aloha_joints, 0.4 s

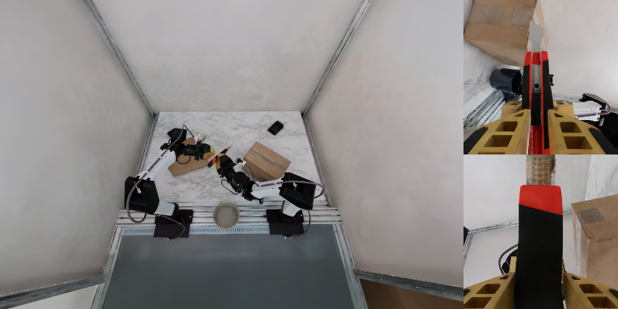R joints 69 93 36 62 33 101, 249 58 228, 83 56 7, -7 23 -97, 38. L joints -10 83 59 -29 72 -41, 274 86 238, 0 -97 -24, 5 -24 97, 13. Camera -157 1 984, 49 -1 -87, -1 -100 1
[-0.177, 1.456, 1.030, -0.502, 1.255, -0.714, 0.14, 1.196, 1.630, 0.622, 1.087, 0.581, 1.765, 0.41]

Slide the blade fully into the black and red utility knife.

[-0.219, 1.429, 0.991, -0.403, 1.206, -0.823, 0.15, 1.196, 1.630, 0.622, 1.087, 0.581, 1.765, 0.00]
